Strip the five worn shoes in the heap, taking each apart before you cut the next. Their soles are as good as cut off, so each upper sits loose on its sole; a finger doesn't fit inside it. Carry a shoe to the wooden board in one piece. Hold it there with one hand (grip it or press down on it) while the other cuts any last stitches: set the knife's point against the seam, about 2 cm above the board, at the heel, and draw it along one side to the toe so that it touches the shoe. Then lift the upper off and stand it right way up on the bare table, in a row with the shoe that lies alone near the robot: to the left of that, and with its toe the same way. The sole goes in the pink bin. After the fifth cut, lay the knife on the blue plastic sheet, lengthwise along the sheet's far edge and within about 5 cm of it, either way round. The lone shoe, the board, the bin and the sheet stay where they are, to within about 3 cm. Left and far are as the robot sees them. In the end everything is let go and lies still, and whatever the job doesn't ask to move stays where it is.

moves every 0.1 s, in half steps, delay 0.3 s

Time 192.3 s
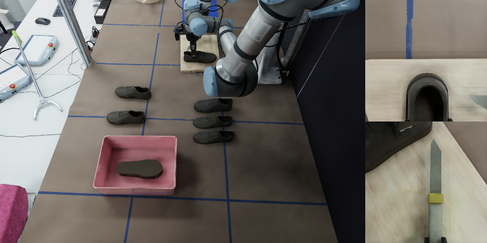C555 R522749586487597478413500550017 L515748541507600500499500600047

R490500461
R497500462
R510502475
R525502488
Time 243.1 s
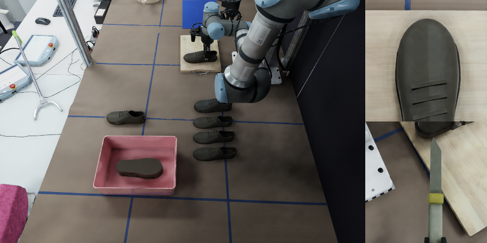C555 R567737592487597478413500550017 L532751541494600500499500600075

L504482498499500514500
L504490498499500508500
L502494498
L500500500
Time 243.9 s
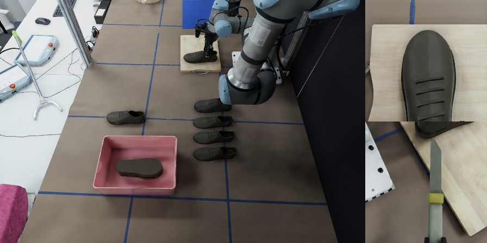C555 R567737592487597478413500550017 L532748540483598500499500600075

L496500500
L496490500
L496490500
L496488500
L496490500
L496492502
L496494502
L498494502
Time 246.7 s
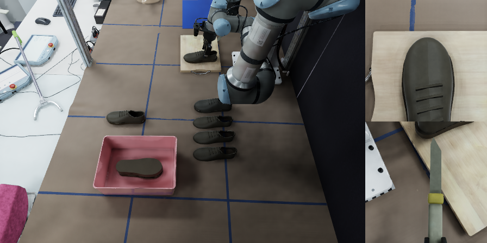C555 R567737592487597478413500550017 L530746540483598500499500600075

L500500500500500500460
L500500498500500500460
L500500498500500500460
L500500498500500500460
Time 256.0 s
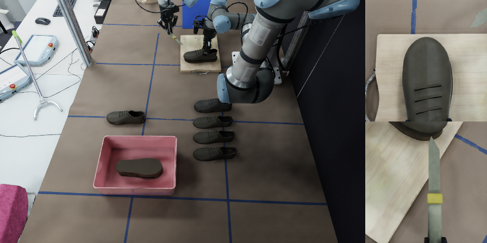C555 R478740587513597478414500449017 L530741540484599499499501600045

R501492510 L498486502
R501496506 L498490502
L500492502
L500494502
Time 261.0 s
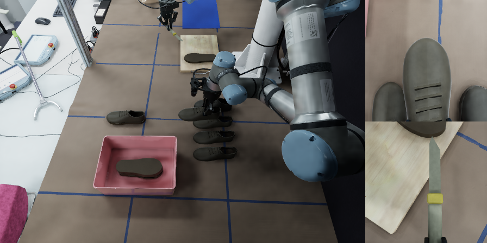C555 R478737591513597478414500449017 L525734418483598501500499600044

L573498266
L571484287
L566474313
L555472348
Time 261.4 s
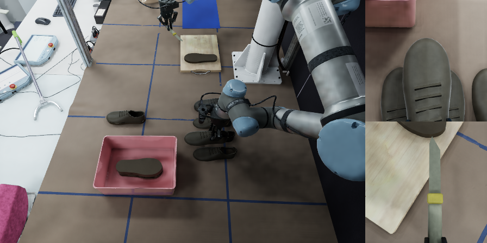C555 R478737591513597478414500449017 L533739389483598501500499600044

L542476388
L528484427
L516490456
L508496477
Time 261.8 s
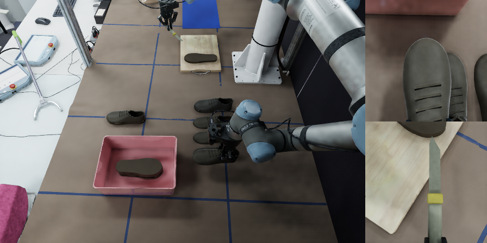C555 R478737591513597478414500449017 L540736368483598501500499600044

L503500488
L501500492
L501502494
L502500496
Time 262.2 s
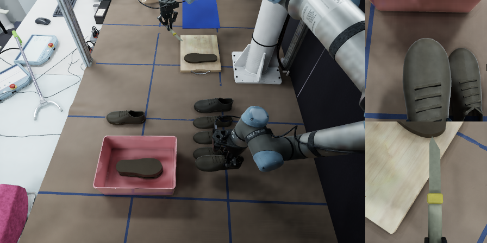C555 R478737591513597478414500449017 L542735363483598501500499600044

hold
hold
hold
hold
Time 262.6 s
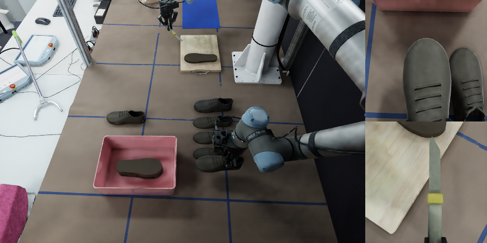C555 R478737591513597478414500449017 L542735362483598500500500600044

hold
L498512502
L498524502
L498536502
L498542504
L498546504
L498548504
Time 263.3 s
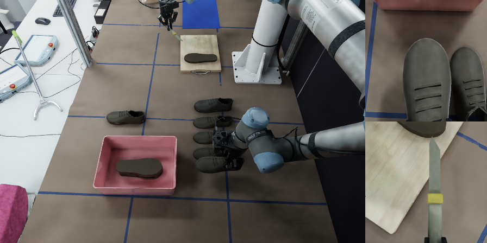C555 R478737591513597478414500449017 L542736362483598500499500600044

L498548504
L498550504
L498550504
L498550504
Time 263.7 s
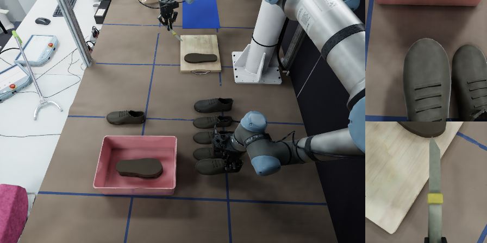C555 R478737591513597478414500449017 L542742362483598500499500600044

L498550504
L498550504
L500538504
L500532504
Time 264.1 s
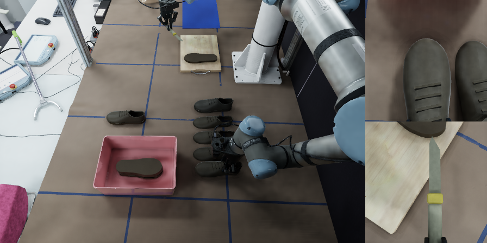C555 R478737591513597478414500449017 L542747362483598500499500600043

L498526504
L498522504
L498518504
L498512504
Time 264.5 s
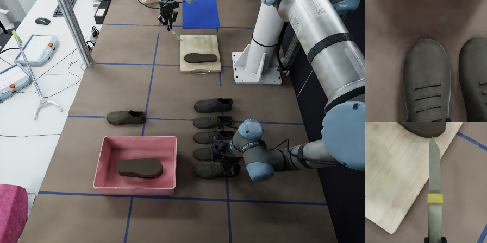C555 R478737591513597478414500449017 L542752362483598500499500600043

L499508506
L499506506500500500514
L499504506500500500514
L498500504500500500514
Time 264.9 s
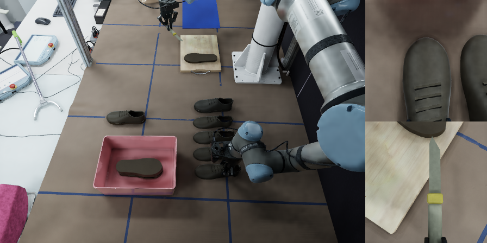C555 R478737591513597478414500449017 L542754362483598500499500600043

L498496504500500500514
L498482504500502500514
L499470506
L500460502
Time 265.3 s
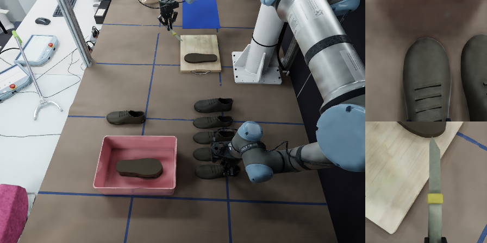C555 R478737591513597478414500449017 L542754362483598500499500600057

L500454502
L500452502
L500458502
L500466502500500500525
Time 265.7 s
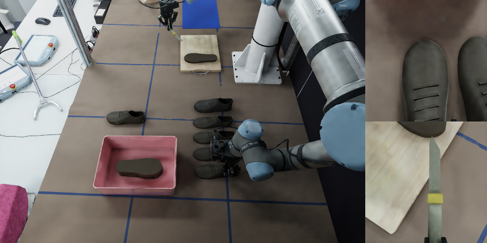C555 R478737591513597478414500449017 L542750362483598500500500600057

L500472500500500500525
L500482500500500500525
L500488500500500500525
L500494502500500500515
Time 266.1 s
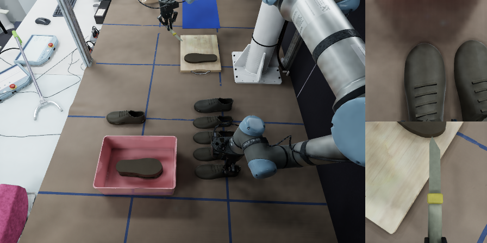C555 R478737591513597478414500449017 L542746362483598500500500600057

L500496502
hold
hold
hold
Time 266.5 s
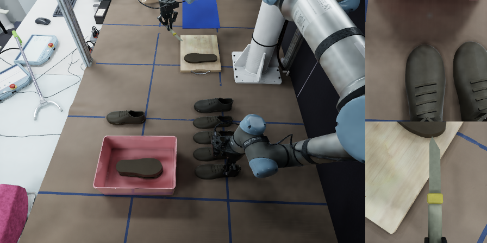C555 R478737591513597478414500449017 L542744362483598500500500600082

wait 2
L497502508
L489504531
L478508566
L466508610500500498500
L453504651500500496500
L442492686
L435472711501500494500
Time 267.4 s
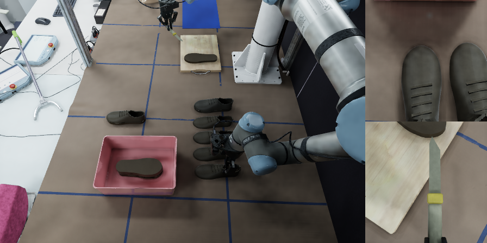C555 R478737591513597478414500449017 L541745367483598500500500600082

L430450727
L430424731501500494500
L434402727501500494500
L441382712501500494500
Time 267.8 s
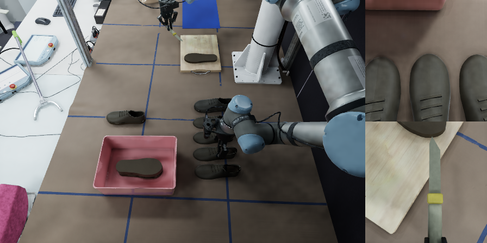C555 R478737591513597478414500449017 L534744389485599499500501600082

L451370691
L463368664501500494500
L474374635
L481390606
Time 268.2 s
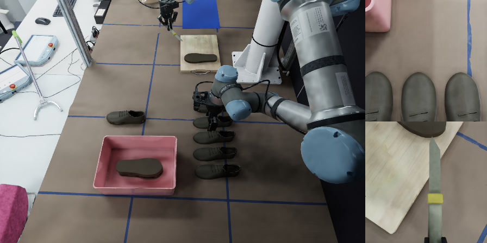C555 R478737591513597478414500449017 L526732415487599500500500600082

L489416575
L494444549
L497466528
L497482516
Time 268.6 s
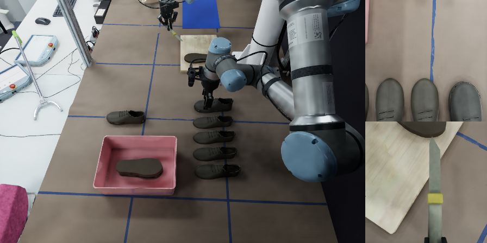C555 R478737591513597478414500449017 L523718431489599500500500600082

L499492508
L499496506
L498498504
L498498504
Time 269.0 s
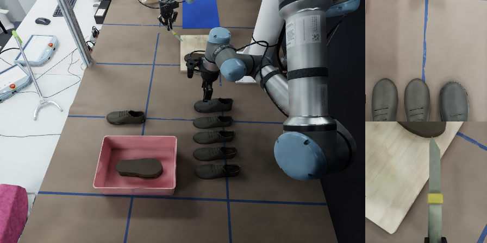C555 R478737591513597478414500449017 L523714434490599500500500600082

L497506508
L492524527
L483552558500500498500
L476584594500500496500
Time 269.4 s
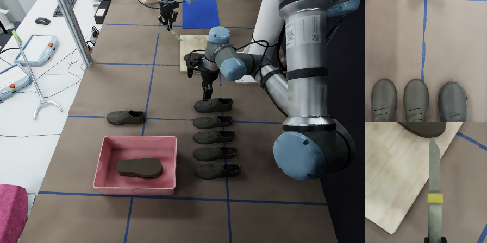C555 R478737591513597478414500449017 L522714434489599500500500600082

L472612639499500494500
L472632685499500492500
L479642731499498492500
L485612690499498494500
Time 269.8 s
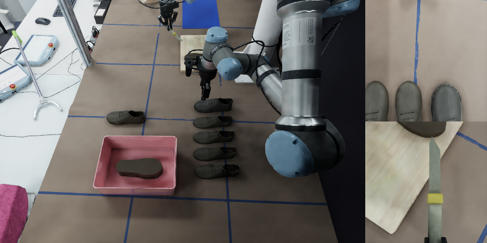C555 R478737591513597478414500449017 L520720442490600501500499600082

L496608719499498494500
L510598748499500492500
L512576702499500494500
L527568733499500494500
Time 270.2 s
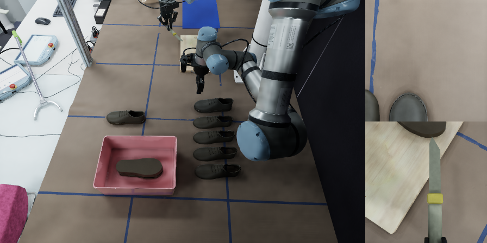C555 R478737591513597478414500449017 L517735467493600501500499600082

L541556751499500494500
L536542702
L548532721499500494500
L556518720497500494500
